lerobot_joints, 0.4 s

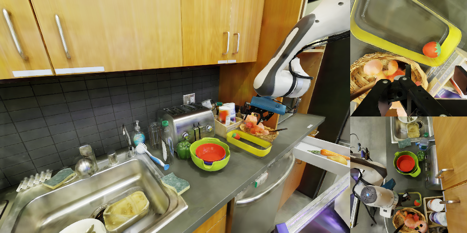R joints -15 -7 7 -161 21 178 26, 453 -90 316, 38 -5 -93, 76 59 28, 61. Camera -16 584 630, 85 -39 -35, -44 -90 -6
{"j1.pos": -15.1, "j2.pos": -6.5, "j3.pos": 7.3, "j4.pos": -161.5, "j5.pos": 20.5, "j6.pos": 177.5, "j7.pos": 25.9, "grip.pos": 71}

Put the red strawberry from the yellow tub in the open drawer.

{"j1.pos": -12.2, "j2.pos": 3.6, "j3.pos": 8.7, "j4.pos": -160.3, "j5.pos": 23.7, "j6.pos": 191.3, "j7.pos": 27.3, "grip.pos": 71}
